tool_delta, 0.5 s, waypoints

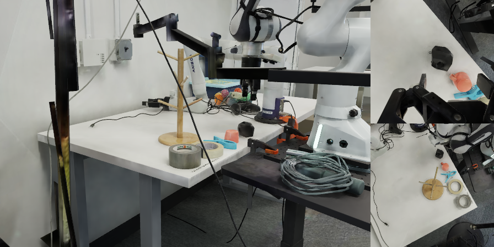R 255 237 1346, 0 100 -1, 19 -1 -98, 85. Camera 391, 0 25 97, 100 -1 0

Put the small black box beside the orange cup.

R500498498500500500499
